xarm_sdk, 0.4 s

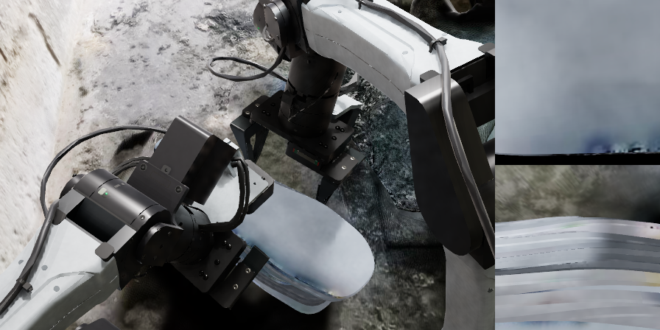R 243 5 103, -32 19 -93, -56 -83 2, 98. L 154 83 108, 28 -25 -93, -65 -76 0, 98. Camera -124 5 800, 48 6 -87, 3 -100 -5
right.set_servo_cartesian([243.2, 4.8, 103.1, 178.9, 21.7, -34.3])
right.set_gripper_position(848)
left.set_servo_cartesian([153.6, 82.7, 107.5, 179.7, -22.0, -40.7])
left.set_gripper_position(846)

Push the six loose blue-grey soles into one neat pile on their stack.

right.set_servo_cartesian([272.5, -25.1, 129.9, 179.9, 13.2, -17.3])
right.set_gripper_position(717)
left.set_servo_cartesian([142.5, 132.0, 128.4, 179.8, -12.0, -23.8])
left.set_gripper_position(704)
